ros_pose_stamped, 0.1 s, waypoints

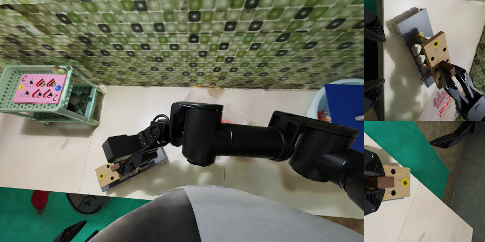R 101 287 135, -42 73 -54, 86 50 1, 18. L -80 343 139, 66 -38 -64, -16 -91 38, 60. Camera 144 44 607, 26 8 -96, 6 -100 -6
right_pose: {position: {x: 0.1008, y: 0.2873, z: 0.1349}, orientation: {x: -0.437, y: -0.761, z: -0.241, w: 0.415}}
right_gripper: {position: 0.0180}
left_pose: {position: {x: -0.0799, y: 0.3430, z: 0.1389}, orientation: {x: 0.906, y: -0.003, z: 0.366, w: 0.211}}
left_gripper: {position: 0.0599}

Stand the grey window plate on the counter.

right_pose: {position: {x: 0.1020, y: 0.2866, z: 0.1310}, orientation: {x: -0.439, y: -0.762, z: -0.235, w: 0.414}}
right_gripper: {position: 0.0000}
left_pose: {position: {x: -0.0800, y: 0.3434, z: 0.1385}, orientation: {x: 0.906, y: -0.007, z: 0.365, w: 0.216}}
left_gripper: {position: 0.0603}
